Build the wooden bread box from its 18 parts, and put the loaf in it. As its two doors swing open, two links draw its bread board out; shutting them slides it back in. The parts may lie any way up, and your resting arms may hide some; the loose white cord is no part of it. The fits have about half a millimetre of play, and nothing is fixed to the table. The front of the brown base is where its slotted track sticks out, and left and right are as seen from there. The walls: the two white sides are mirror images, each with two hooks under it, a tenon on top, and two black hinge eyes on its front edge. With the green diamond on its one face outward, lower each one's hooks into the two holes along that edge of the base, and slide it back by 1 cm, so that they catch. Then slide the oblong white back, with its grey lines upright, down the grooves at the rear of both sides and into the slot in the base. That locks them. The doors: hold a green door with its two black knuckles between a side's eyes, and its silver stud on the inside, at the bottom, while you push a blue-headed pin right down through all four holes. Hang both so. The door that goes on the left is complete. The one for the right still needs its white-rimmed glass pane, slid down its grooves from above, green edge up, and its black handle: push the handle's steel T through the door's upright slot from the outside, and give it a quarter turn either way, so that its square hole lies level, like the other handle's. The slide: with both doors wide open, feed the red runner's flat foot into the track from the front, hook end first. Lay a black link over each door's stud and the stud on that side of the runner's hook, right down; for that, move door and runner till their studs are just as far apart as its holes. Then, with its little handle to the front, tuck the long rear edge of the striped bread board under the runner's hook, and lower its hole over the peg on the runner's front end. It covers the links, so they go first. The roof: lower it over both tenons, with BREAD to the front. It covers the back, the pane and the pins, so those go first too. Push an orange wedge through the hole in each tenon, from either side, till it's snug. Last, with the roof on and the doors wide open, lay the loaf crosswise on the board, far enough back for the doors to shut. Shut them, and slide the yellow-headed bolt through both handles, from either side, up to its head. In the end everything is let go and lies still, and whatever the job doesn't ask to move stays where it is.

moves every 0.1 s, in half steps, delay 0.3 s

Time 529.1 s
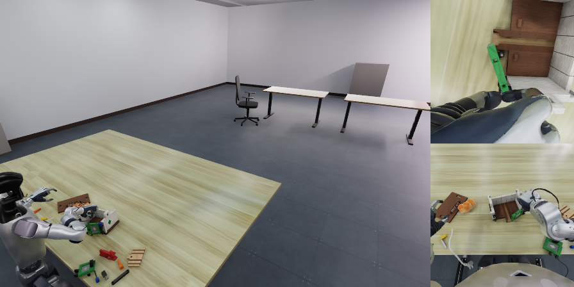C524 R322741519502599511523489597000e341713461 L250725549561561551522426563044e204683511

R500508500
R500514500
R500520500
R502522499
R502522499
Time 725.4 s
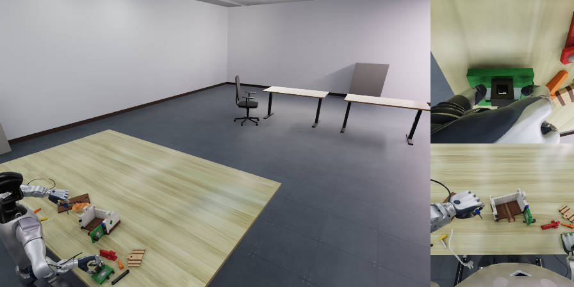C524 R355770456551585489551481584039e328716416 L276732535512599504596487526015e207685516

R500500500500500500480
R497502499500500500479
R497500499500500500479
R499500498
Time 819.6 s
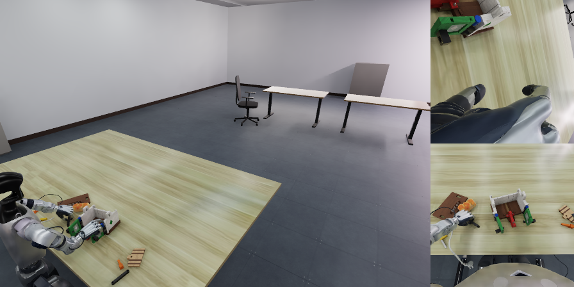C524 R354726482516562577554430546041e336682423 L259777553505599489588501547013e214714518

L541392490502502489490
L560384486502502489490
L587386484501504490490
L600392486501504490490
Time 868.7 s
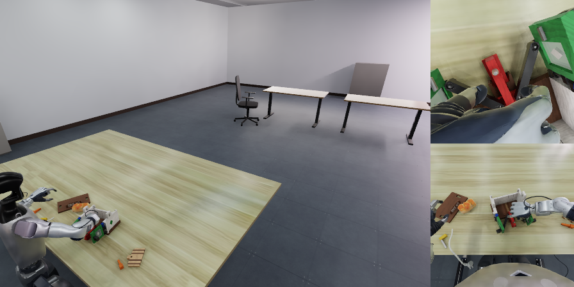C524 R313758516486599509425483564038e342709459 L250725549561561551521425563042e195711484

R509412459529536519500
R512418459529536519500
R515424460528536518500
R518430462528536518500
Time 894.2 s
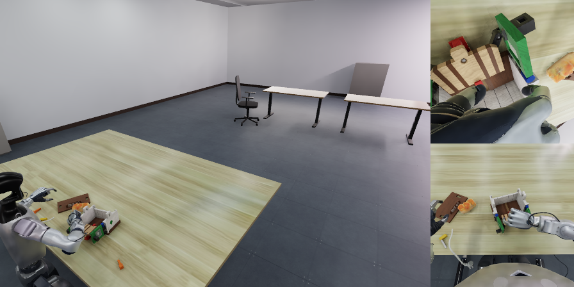C524 R303744516493581559421459546040e342714445 L250725549561561551521425563042e195711484

R527456509508528535500
R534460502507528533500
R538462500507528533500
R543464496507530533500
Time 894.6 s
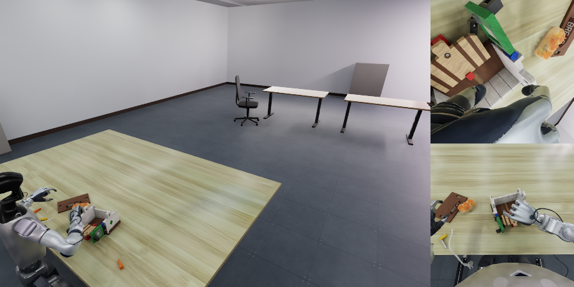C524 R305738518487576564438444554040e341715443 L250725549561561551521425563042e195711484

R546466494509530532500
R554470487508532531500
R557472482508532531500
R560476476507532529500
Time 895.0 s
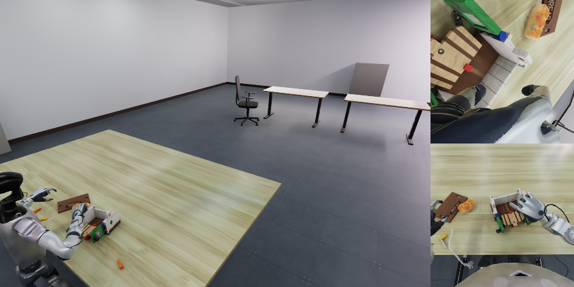C524 R313731518484570570464430562040e340715438 L250725549561561551521425563042e195711484

R561476473507534529500
R564480466506534527500
R566482462506536527500
R568488454506536525500
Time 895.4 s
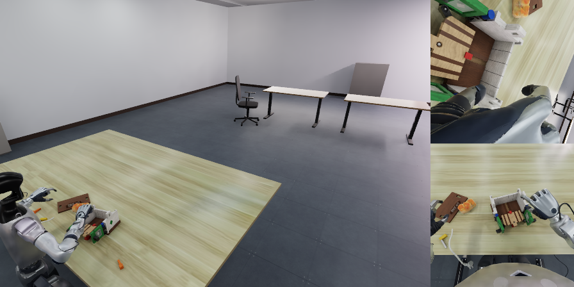C524 R322728515486566574487424564040e339713432 L250725549561561551521425563042e195711484

R566488451505534523500
R544490465504522514500
R540490462503522512500e486480471
R544494453502526515500e484476468
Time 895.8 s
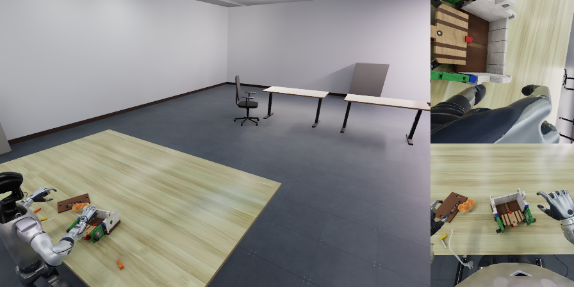C524 R334727508493562578513423563040e338709425 L250725549561561551521425563042e195711484

R540494458502524511500
R540486458505522508500
R539492454504524510500
R539498449500524512500
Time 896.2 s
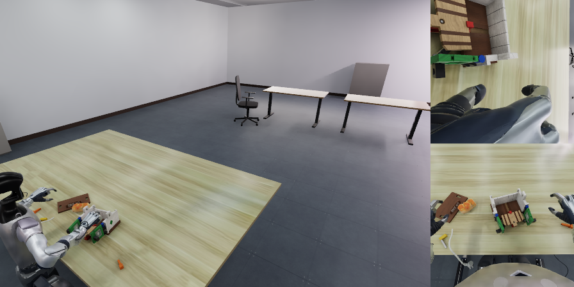C524 R342727499500562578531426559040e336704419 L250725549561561551521425563042e195711484

R529488460504520507500
R522488467503514505500
R514490474502510503500
R511490481503508501500
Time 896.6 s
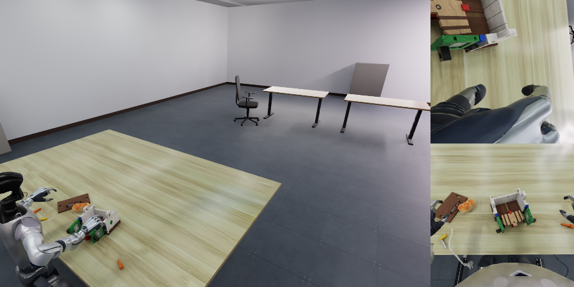C524 R350727490509562578546428552040e333697416 L250725549561561551521425563042e195711484

R509492485503506501500
R507498486501506502500
R506500484
R506504484497504502500
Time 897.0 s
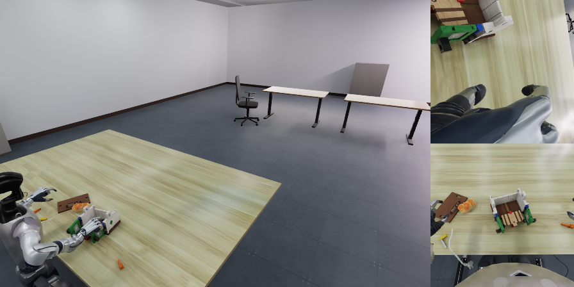C524 R352726486513562577550429549040e332694413 L250725549561561551521425563043e195711484

R506504484497506502500
R507502488
R502504492
R500506496
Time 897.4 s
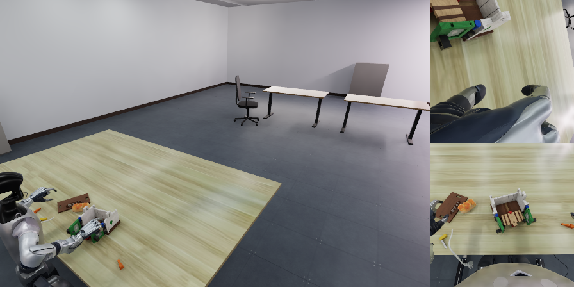C524 R354725483514562577553429547040e330694412 L250725549561561551521425563043e195711484

R498508497
R498508497
R497508495
R498508497
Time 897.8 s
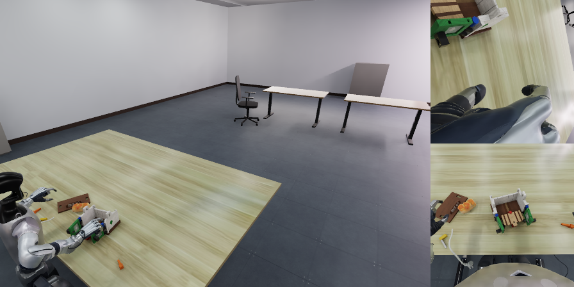C524 R355725483516561577553429545040e329694411 L250725549561561551521425563043e195711484

R499504498
hold
hold
hold
L496518517490490499484
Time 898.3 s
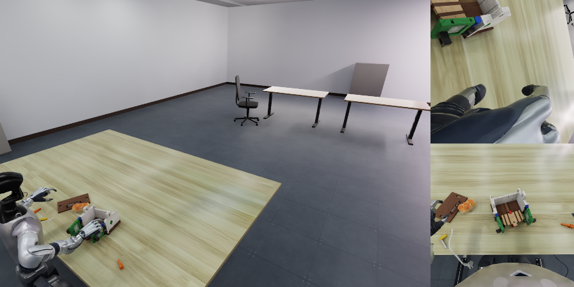C524 R354725482516562577554430546040e329694411 L250725549561561551521425563043e195711484

L495534534479478497484
L491550546469470496492
L488558548465466497500
L487560546463466498500
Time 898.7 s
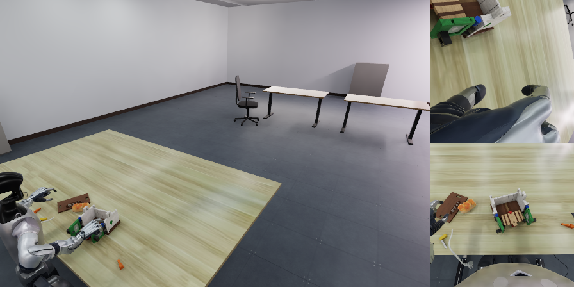C524 R354725482516562577554430546040e329694411 L250726552560562551518428567029e196713486

L485560547463466498500
L484560546465466497500
L484560546465466497500
L487560546465468497500
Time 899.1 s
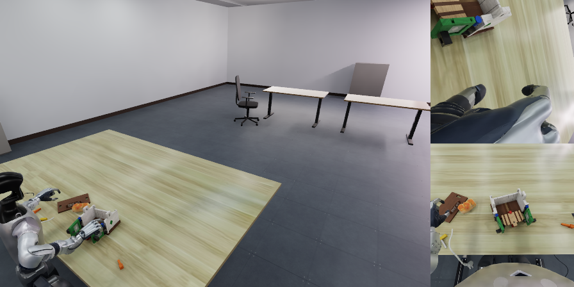C524 R354725482516562577554430546040e329694411 L249733560553569549503440580029e200719492

L487558546466468498500
L487558546466468498500
L485558547466466498500
L485558547466466498500
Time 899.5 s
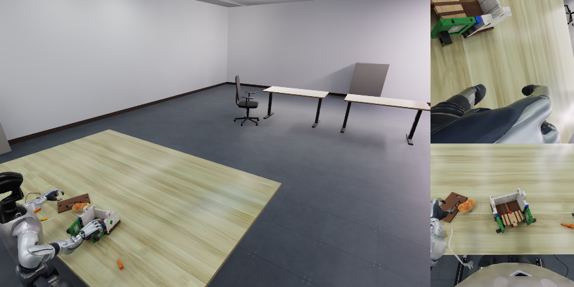C524 R354725482516562577554430547040e329694411 L248742568547576545485457589029e207725500

L484558546466466498500
L486552542467470497500
L488546536471474499500
L489536531476480499500
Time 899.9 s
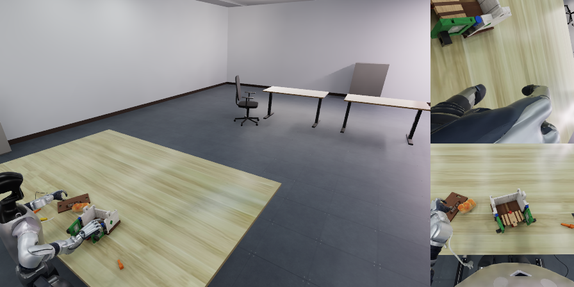C524 R354725482516562577554430546040e329694411 L247752578541584536464478591029e217727510

L493522519486488500500
L496516517490490499500
L504512517493492500500
L504510521493492500500
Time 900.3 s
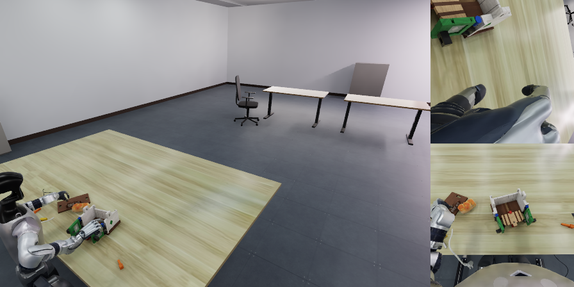C524 R354725482516562577554430546040e329694411 L244759583537588529452492587029e225726516

L502508518493494500500
L502508515493494500500
L505506516493494500500
L505506516493494500500
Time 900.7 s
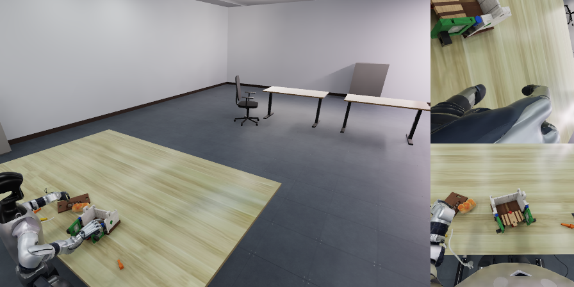C524 R354725482516562577554430546040e329694411 L244762585537589527447496585029e228725518

L504502514
L504498510
L507494507
L512490507
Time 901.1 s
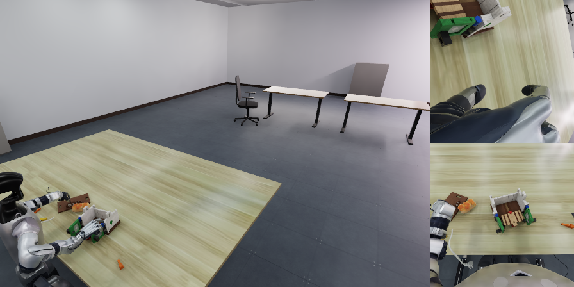C524 R354725482516562577554430546040e329694411 L243764587536590523443501582029e231724521

L512490507
L512488507
L508492505
L505494504
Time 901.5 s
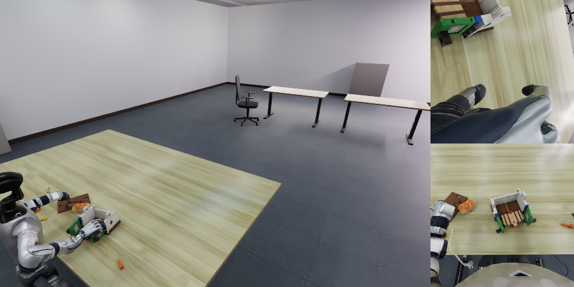C524 R354725482516562577554430546040e329694411 L243764587536590523443502582029e232724521

L502496503
hold
hold
hold
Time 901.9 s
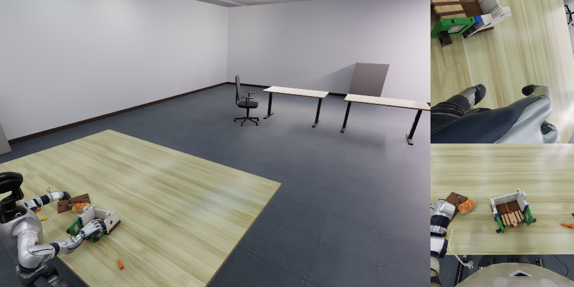C524 R354725482516562577554430546040e329694411 L244763588536590523444501583029e233723522

L502512503
L503524505
L503528505
L502524506
L503518505
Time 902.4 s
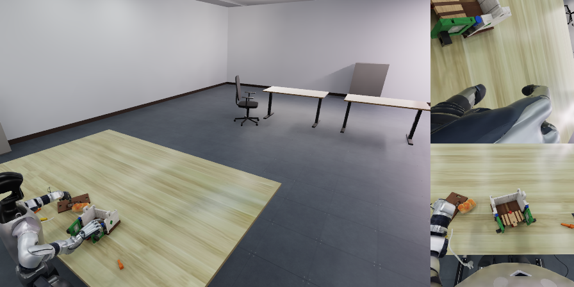C524 R354725482516562577554430546040e329694411 L245765588536590523444501583029e234723522

L502518503
L501514502
L503514501
L504514502
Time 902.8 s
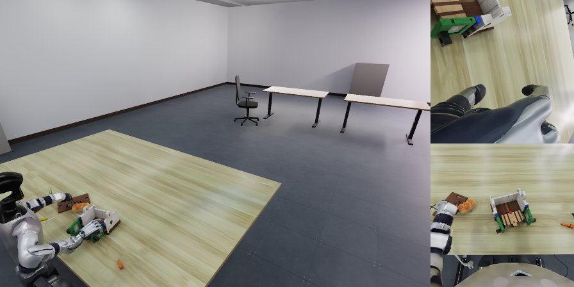C524 R354725482516562577554430546040e329694411 L246769589536590523444501583029e237723522

L504514502
L501510502
L500506500
hold
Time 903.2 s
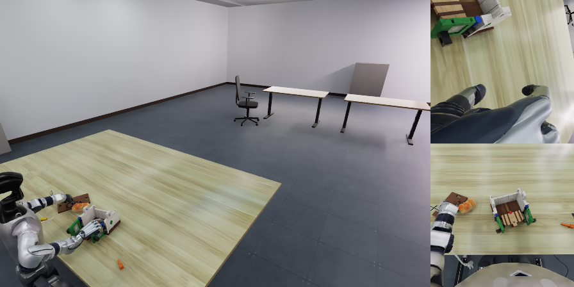C524 R354725482516562577554430546040e329694411 L246771589536590524444501583029e238723523

hold
L504500500
L504500500
hold
